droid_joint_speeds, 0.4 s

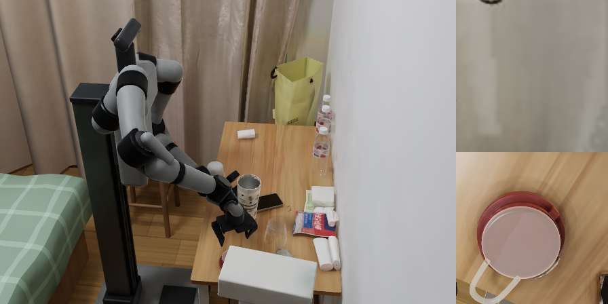R joints -55 66 -81 -101 -17 -1 -51, 356 -258 103, -2 9 -100, 88 48 2, 86. L joints 24 18 -37 -104 -11 -9 2, 396 -90 94, 81 -57 -9, -58 -82 -4, 70. Camera 474 -1535 1319, -9 82 -56, 99 11 0

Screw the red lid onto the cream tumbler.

[0.11, -0.05, -0.03, 0.01, -0.21, 0.17, 0.05, 0.00, 0.15, -0.28, 0.15, 0.32, -0.17, -0.37, -0.05, 0.67]
